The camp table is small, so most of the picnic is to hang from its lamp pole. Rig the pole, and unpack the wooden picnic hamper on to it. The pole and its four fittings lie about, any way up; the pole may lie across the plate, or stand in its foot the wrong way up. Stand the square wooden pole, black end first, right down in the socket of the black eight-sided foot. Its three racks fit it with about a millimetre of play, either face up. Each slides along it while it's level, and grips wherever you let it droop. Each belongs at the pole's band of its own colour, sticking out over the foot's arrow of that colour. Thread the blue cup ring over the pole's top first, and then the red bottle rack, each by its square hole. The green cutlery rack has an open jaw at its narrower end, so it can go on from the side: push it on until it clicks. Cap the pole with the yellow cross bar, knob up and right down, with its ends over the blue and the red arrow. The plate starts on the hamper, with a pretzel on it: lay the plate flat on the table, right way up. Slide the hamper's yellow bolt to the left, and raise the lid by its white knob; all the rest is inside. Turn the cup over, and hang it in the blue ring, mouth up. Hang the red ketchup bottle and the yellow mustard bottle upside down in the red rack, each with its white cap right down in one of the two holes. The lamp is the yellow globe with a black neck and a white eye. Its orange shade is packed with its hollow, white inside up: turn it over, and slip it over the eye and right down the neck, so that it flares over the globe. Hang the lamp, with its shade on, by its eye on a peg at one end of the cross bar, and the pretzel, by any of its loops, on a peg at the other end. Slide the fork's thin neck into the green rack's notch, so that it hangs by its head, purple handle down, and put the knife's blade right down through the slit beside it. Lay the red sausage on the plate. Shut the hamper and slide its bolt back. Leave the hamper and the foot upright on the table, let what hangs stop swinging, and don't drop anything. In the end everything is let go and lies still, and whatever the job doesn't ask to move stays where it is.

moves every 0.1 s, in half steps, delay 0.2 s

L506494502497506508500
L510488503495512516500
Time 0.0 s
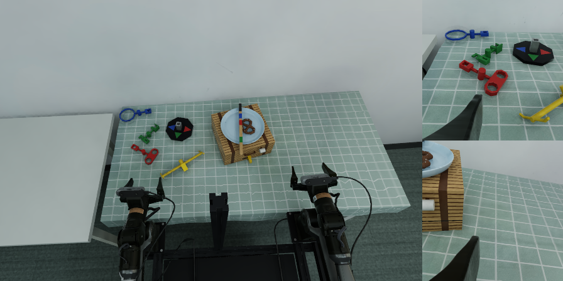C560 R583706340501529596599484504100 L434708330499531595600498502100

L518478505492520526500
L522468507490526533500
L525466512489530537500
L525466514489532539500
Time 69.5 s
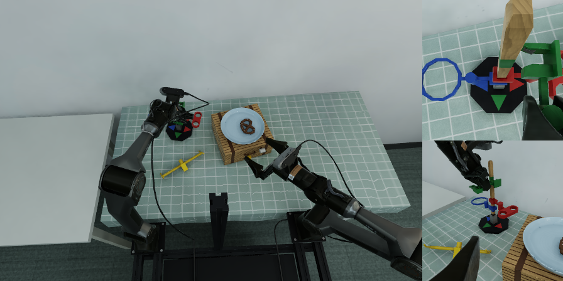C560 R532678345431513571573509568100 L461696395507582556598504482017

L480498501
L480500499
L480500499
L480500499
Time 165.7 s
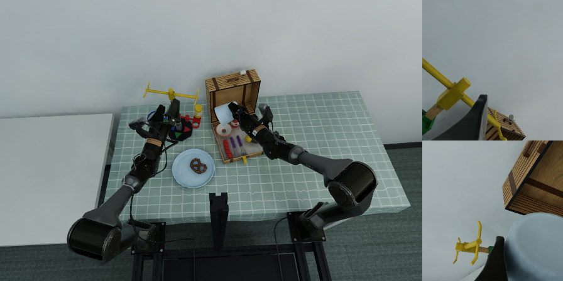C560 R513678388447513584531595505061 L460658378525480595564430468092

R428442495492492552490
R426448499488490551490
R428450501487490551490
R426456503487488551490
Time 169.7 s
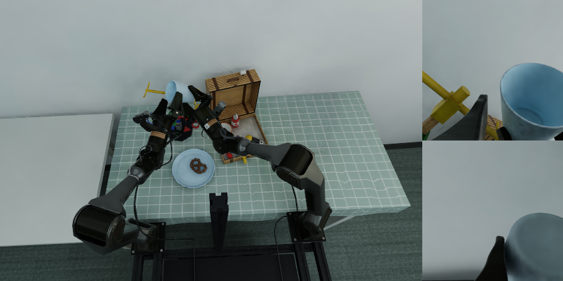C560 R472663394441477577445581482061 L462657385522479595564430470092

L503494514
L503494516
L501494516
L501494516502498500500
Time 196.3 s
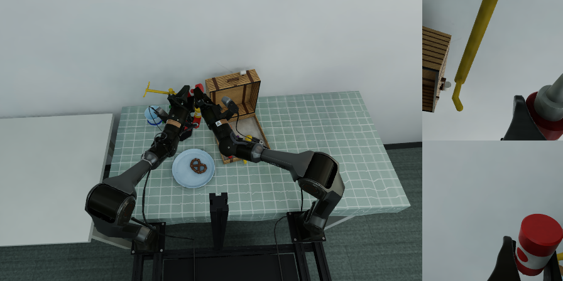C560 R485657390459490590535590525050 L476661394530488595464407500034

R495496520
R495496520
R495496520
R497498514
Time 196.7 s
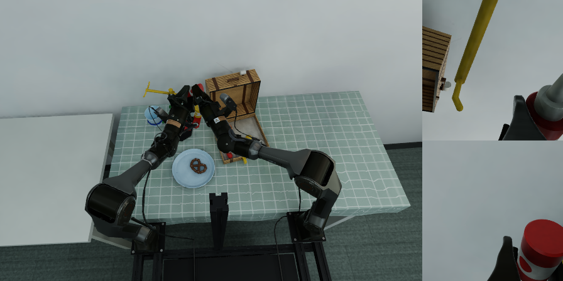C560 R484657393458490590534591525050 L476661394530488595464407500034

R499500508
R502500504
R502498504
R502498504
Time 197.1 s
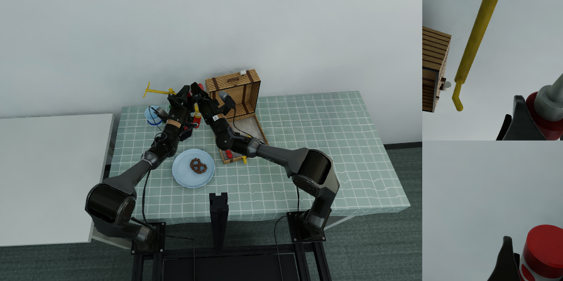C560 R483657394458491590534591525050 L476661394530488595464407500034

R502498504
hold
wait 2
R500500500500500500460
R500500500500500500460
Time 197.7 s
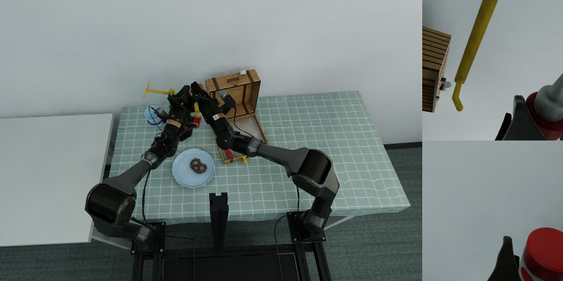C560 R483657394458490590535590526050 L476661394530488595464407500034

R500500500500500500465
R500500500500500500467
R500500500500500500467
R500500500500500500467
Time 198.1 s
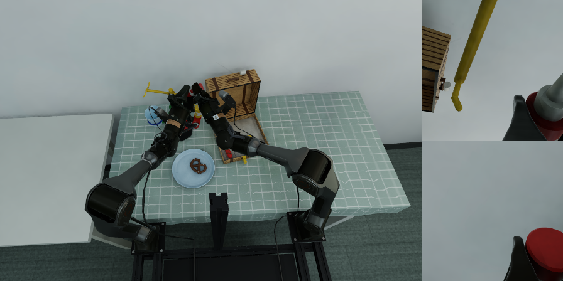C560 R483657394458491590535590526034 L476660394530488595464407499034

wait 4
L500500500500500500517
L500500502500500500517
L500500500500500500515
hold
R502496500
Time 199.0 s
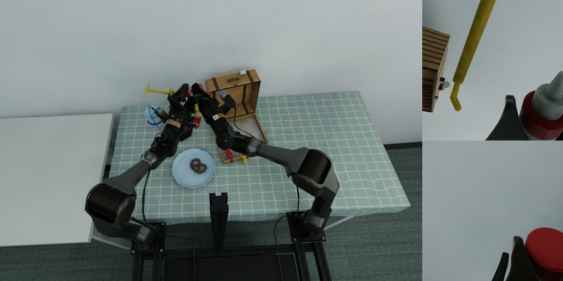C560 R483657394458491590536590526034 L476660394530487594464407499049

R502496500
R502496500
R502496500
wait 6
L494506476
L487512449
L480514437499500508500
L478514438501498512500
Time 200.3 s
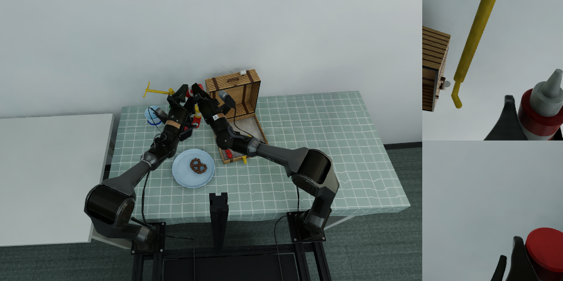C560 R483657394458491590536590526034 L475661391530488594464407499050

L479514456504496522500
L482516471504494532500
L483520479505494540500
L483522479505494546500
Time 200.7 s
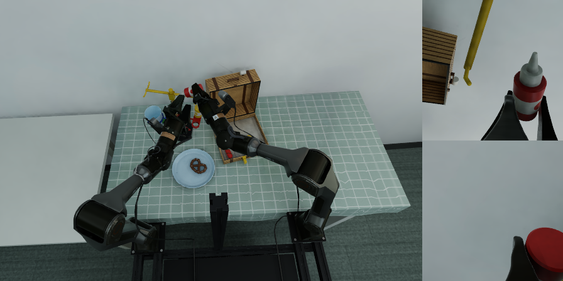C560 R483657394458491590536590526034 L472662382531488594474403497050

L481526479503494550500
L479526479502492552500
R493510489501496492490 L479528479504494552500
R487520481501494484490 L478528476504494552500
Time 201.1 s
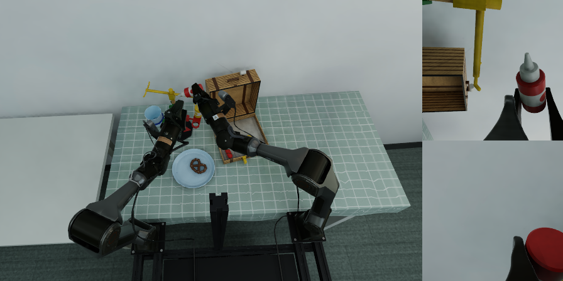C560 R483657394458491590536590526034 L470664378531493595500400493050

R476536468504488470490 L478526476505494550500
R467548456505484460490 L478526476504494552500
R463556449507482454490 L478526476504496552500
R463560449507480450490 L478528476504496552500
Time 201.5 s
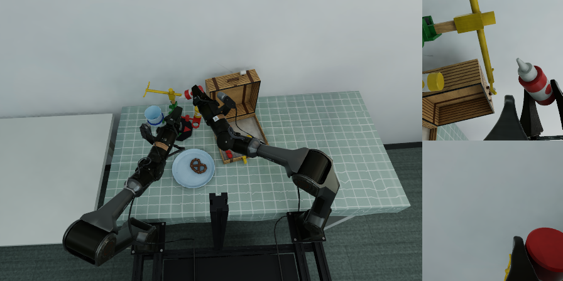C560 R482661392455494589545584529034 L466667374531498595527405489050

R469560456509480451490 L478528474504496552500
R471560460511482453490 L478528474504498552500
R474560466511482453490 L478528474504498552500
R478562472513484453490 L478526474505498550500
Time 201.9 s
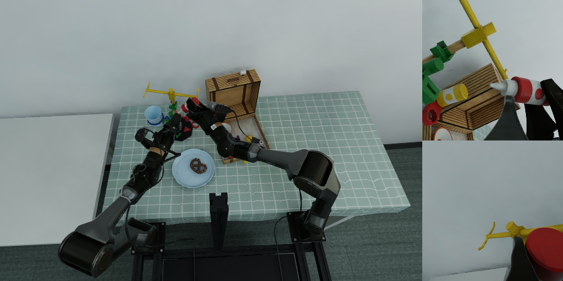C560 R477669386447502585562569538034 L463670370530502595553417485050

R481566481513484451490 L480526475504498552500
R483572487513486451490 L480526475504498552500
R486576501512488449490 L480528475504498552500
R489578513510490449490 L478528474505498550500
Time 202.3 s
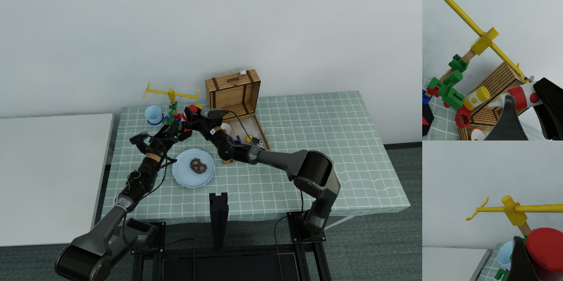C560 R475676383441507581573548549034 L460672365529506595574436481050

R499572540511494451490 L478526476505500548500
R506560557511498457490 L479524479505500544500
R507544549508498470490 L485518483502500534500
R510542537504498472490 L487520481504500536500
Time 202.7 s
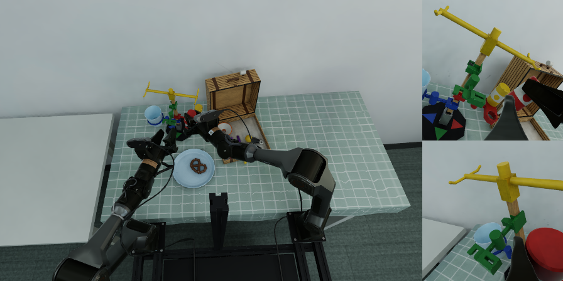C560 R475685389442516580581524554034 L457675361528509596589459478050

R510540529502498476490 L485520481504500536500
R507536519501498478490 L485520485502500530500
R505540512499498486490 L487516487500498524500
R503540508497500492490 L489516489501500522500
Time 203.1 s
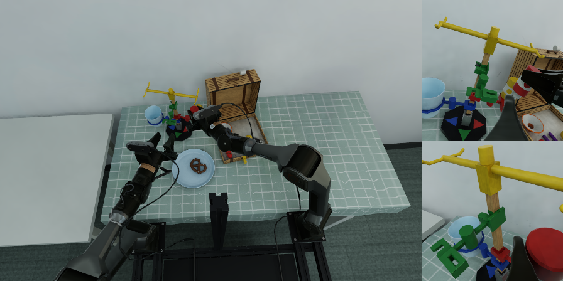C560 R477689395444520580583510555034 L455676358527511596595478476050

R502542506494500496490 L491514489501500522500
R502540504494500498490 L491514491499498516500
R502536504 L491514491499500516500
R504530502 L492512495499498512500
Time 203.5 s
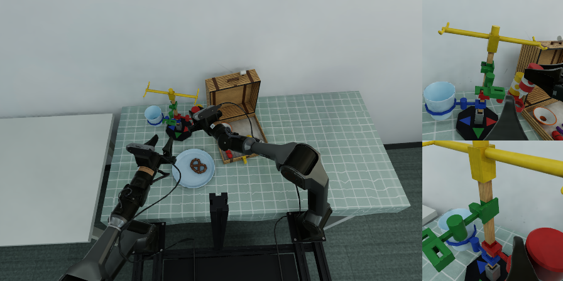C560 R478693396444522580583507556034 L454677356527512596596490474050

R504524502 L490514493499498514500
R504520500 L491514489501500520500
R502518500 L491516489499500518500
R502518500 L492514493497498512500
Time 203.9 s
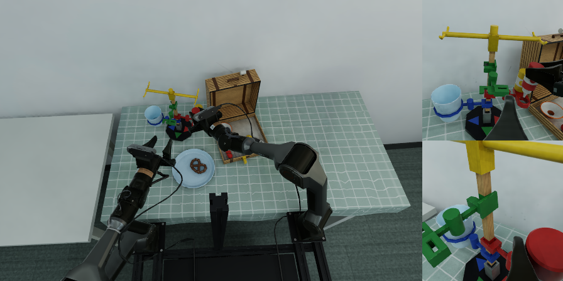C560 R478694396444522580582507556034 L453678355526513596596500474050

R502518500 L494512498498498506500
R502516498 L496508500
R502510498 L496508500
L496506500
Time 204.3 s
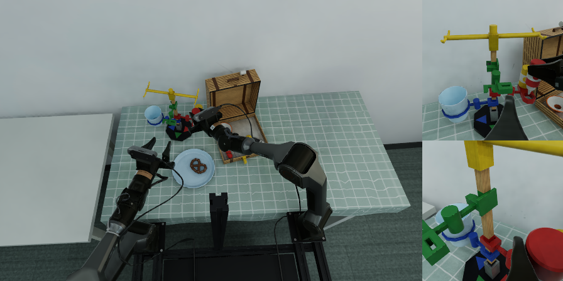C560 R478696396444523580583508556034 L453678353526513596596507473050

L498506500
L498506500
L498504500
hold
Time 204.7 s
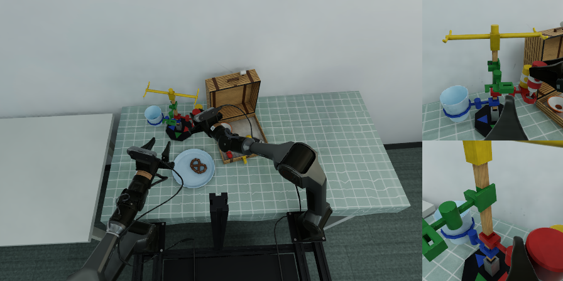C560 R478697396444523580583508555034 L452678353525513596596505474050

hold
hold
hold
R500508502498500498490
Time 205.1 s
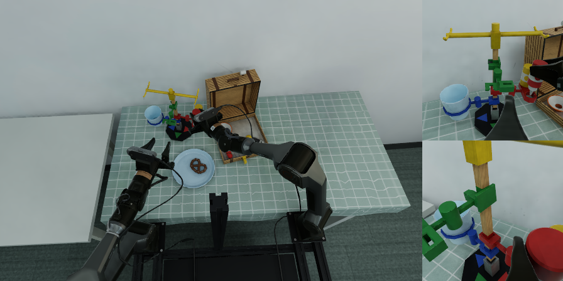C560 R478697396444523580583508555034 L452679353525513596597505474050

R498514504
R498518504
R498518504
R498516506498498500490
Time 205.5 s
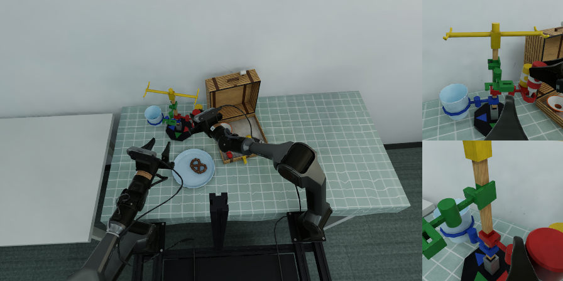C560 R478699396445525580583508555034 L452679353525513596597504474050

R500514506
R500512506
R500506504
hold
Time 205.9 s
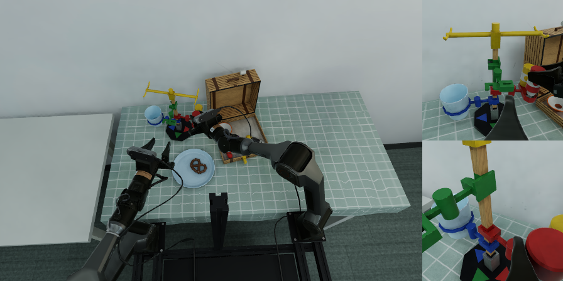C560 R478701397444525579583508556034 L452679353525513596597505474050

hold
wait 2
R502498504
hold
hold
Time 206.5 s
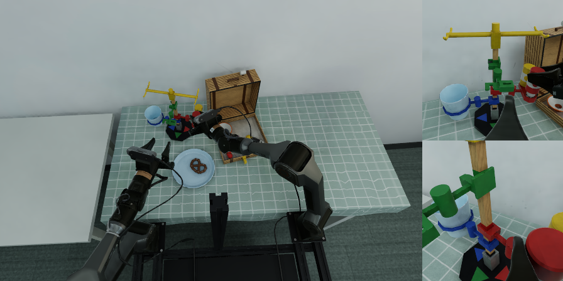C560 R478702397444526579583508556034 L452679353525513596597505474050

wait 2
R498502500
R498504500
R498506500
R496506500
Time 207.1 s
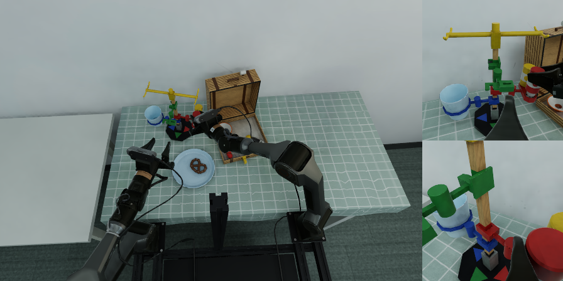C560 R478702397444526579583508556034 L452679353525513596597505474050

R496508500
R496510500
R496514500
R496516500
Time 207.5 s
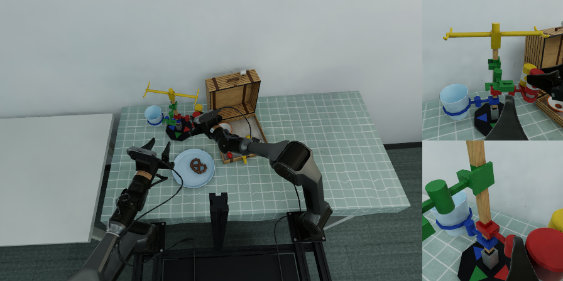C560 R478704398444526579583508556034 L452679353525513596597505474050

R496514498
R496508498
R498504498
R498504496
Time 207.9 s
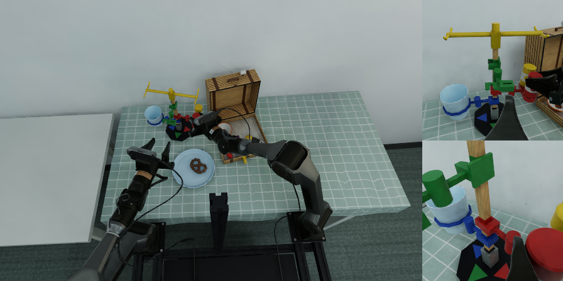C560 R478706398444525579583508556034 L452679353525513596597505474050

R498504496
R498504496
R498504496
R498504496
R498504496
R500504498
hold
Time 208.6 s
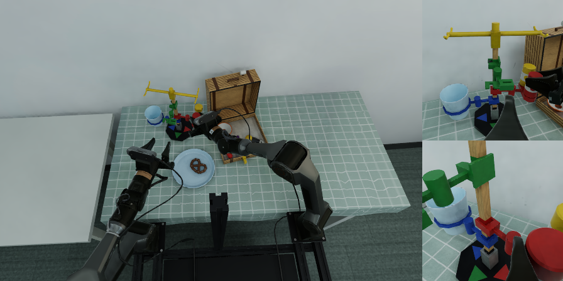C560 R478706398444525579583508556034 L452679353525513596597505474050

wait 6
R500502498498502500515
R500502498498502500515
R500502500498502500513
hold
hold
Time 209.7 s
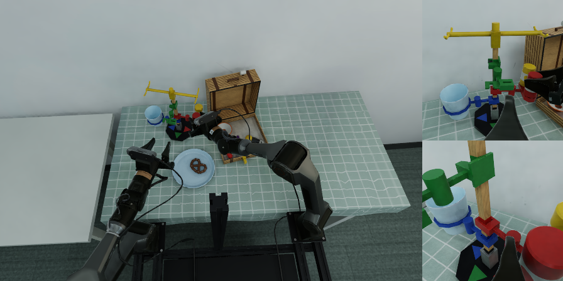C560 R478706398445525580583509555047 L452679353525513596597505474050

hold
hold
hold
hold
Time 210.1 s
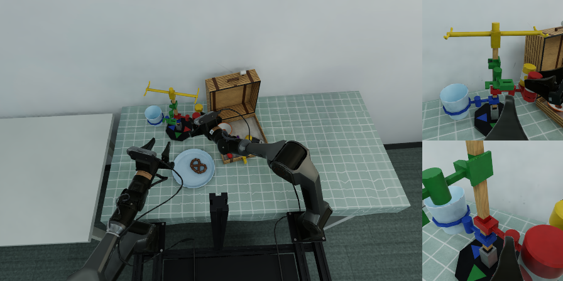C560 R478706398445526580583509554047 L452679353525513596597505474050

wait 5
R515494479
R531488460
R541488453496498494500
R543482459497498492500
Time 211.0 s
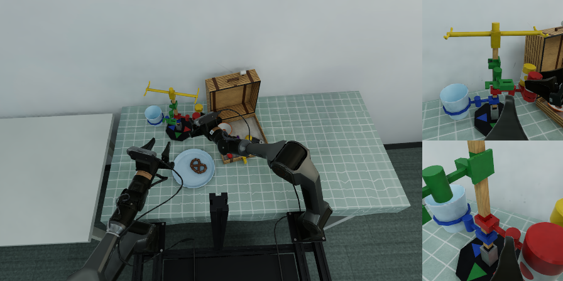C560 R479707395445528579583508555047 L452679353525513596597505474050

R540490477493496485507
R537506488490492477507
R542518499484486469515
R550522503480482465512
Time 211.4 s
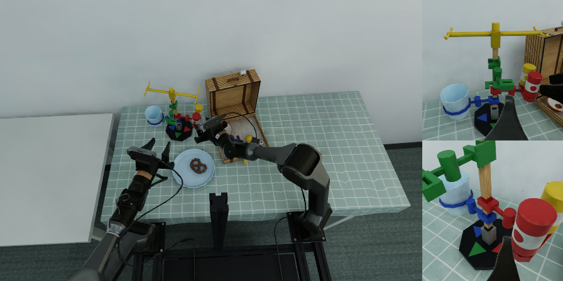C560 R484706390445535576582504558053 L452679353525513596597505474050

R560522508476478466518
R563518510476474468513
R569526515476472472518
R571536517478468474513
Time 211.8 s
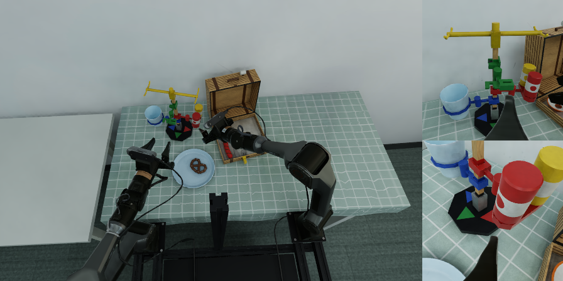C560 R493712391445555563575498567076 L452679353525513596597505474050

R551526512485474483507
R549534513487478487500
R547542513487480487500
R549544513487480487500
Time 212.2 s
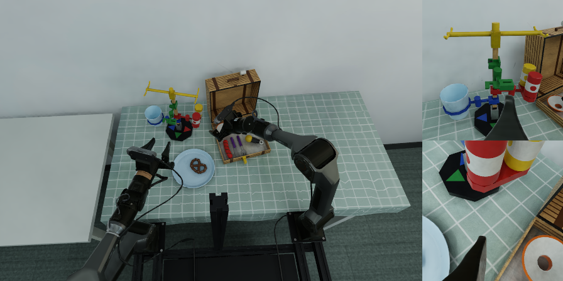C560 R502716393444567549563496577089 L452679353525513596597505474050

R543536513489484489500
R536528508491486491500
R530524506492488493500
R528522504494488494500
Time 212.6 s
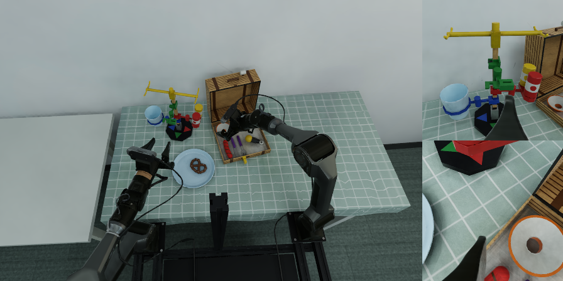C560 R509722395444573539556498583089 L452679353525513596597505474050

R524518504494490496500
R522516503496492496500
R520514503496494496500
R520514503496494496500
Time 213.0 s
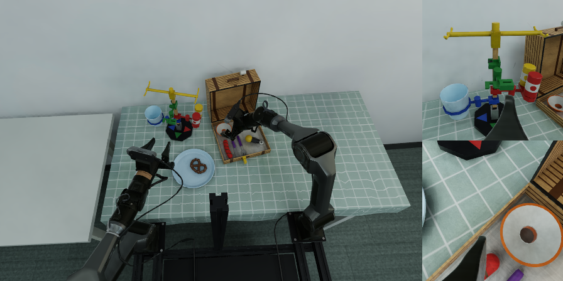C560 R512725396444575534551499586089 L452679353525513596597505474050

R520514503496494498500
R518512503496496498500
R512508501
R508504501
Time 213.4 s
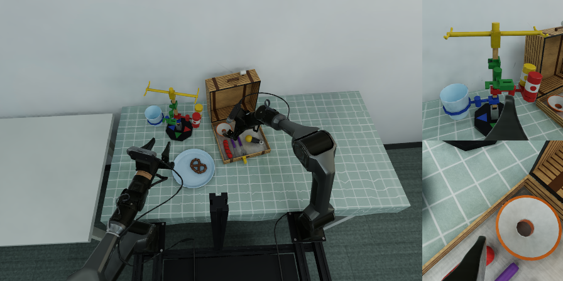C560 R515727397444576532548499588089 L452679353525513596597505474050

R506502498
R506502498
R506502500
R506502500
R504502500
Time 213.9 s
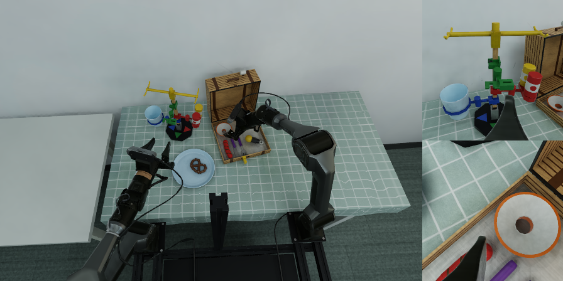C560 R515727397444577531548500588089 L452679353525513596597505474050

hold
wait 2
R488516505
R475528508500498500500
R475528508
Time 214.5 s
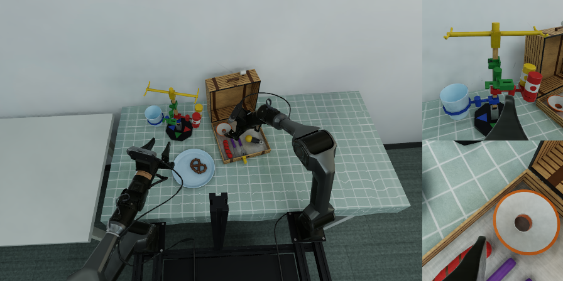C560 R515728397444577531548500588089 L452679353525514596597505474050

R473524508
R473518512
R475516514
R479512513
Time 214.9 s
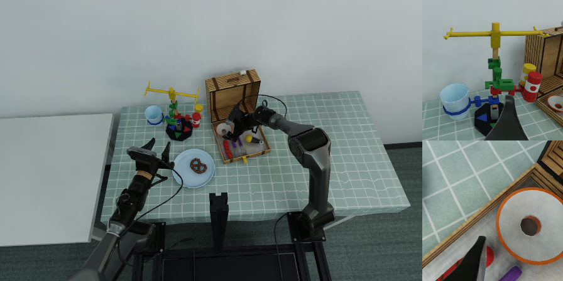C560 R513733398444578528547502588089 L452679353525514596597505474050

R481510511
R483508511
R483508511
R483508511
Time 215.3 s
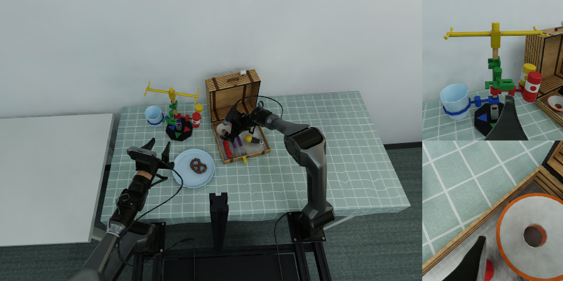C560 R511736399444578528547502588089 L452679353525514596597505474050

R483510511
R485506509
R489500507
R492496505
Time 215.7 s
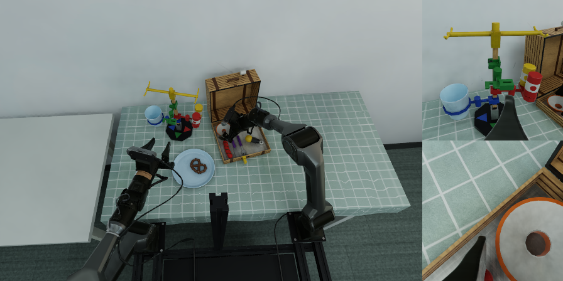C560 R509738400444578528547502588089 L452679353525514596597505474050

R492494503
R492496503
R492496503
R496496504
R498498502
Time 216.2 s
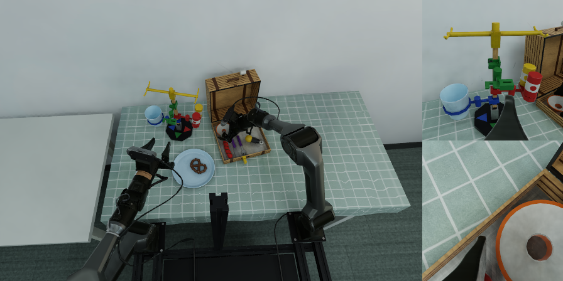C560 R508738400444577529547501588089 L452679353525514596597505474050

hold
hold
hold
hold
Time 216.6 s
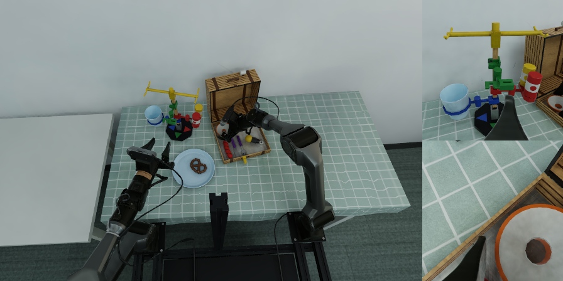C560 R508738401444577530547500588089 L452679353525514596597505474050

R500498500500500500460
R500498500500500500460
R500500500500500500460
R500500500500500500460
R500500500500500500460
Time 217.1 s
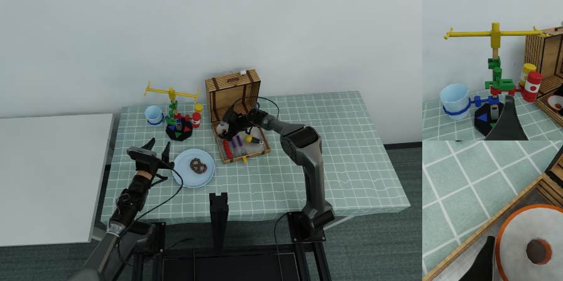C560 R508738401444577530547500588075 L452679353525514596597505474050

R500500500500500500460
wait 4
R500472500 L503496508495498492500
R500446498 L505494514489498483500
R494420496500506502490 L508486525484496473500
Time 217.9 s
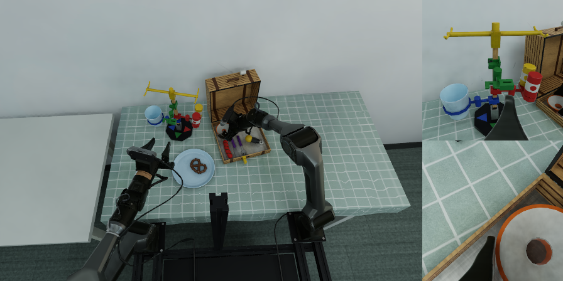C560 R508738401444577530548500588075 L452679353525514596597505474050

R489404491502512504490 L512480531480494465500
R489426489500512504490 L510484525484496471500
R481430485499520508490 L512484525482496469500
R475430480499528512490 L516484527480496465500
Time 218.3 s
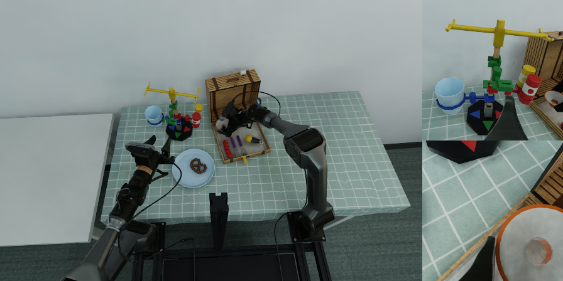C560 R507726401445576534552500585075 L452677357524519595597489478050

R479442481499524510490 L516486525482496471500
R479436483501528514490 L518484525482496469500
R479430483503532518490 L522482528480496465500
R487442489503528516490 L518484523484496471500
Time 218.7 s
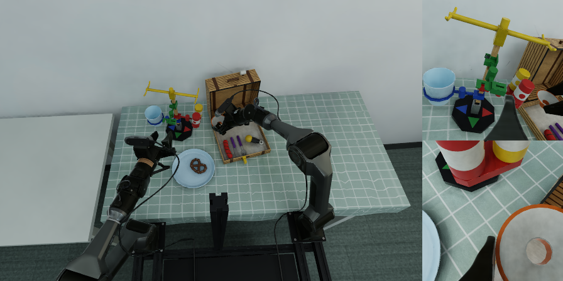C560 R502716397445573540562504579075 L454675360524524594595473483050

R489436491505530520490 L522484524482496467500
R487430487504530524490 L526484528478496462500
R487424487502536532490 L532480530475496456500
R487420487504536536490 L534480532475496454500
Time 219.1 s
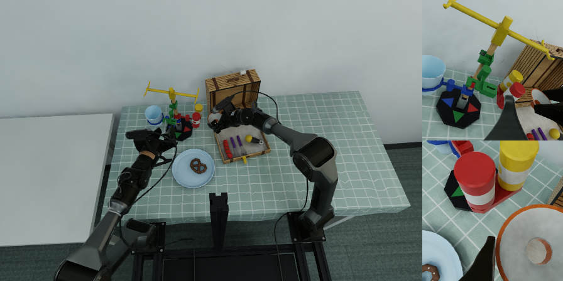C560 R499707395445567550574510567075 L457673364525529592589455490050

R491426489503532540490 L536480531473496454500
R495430490501530542490 L538480531473496456500
R497436492501528542490 L538476531475496456500
R496438494501528546490 L538476531475496456500
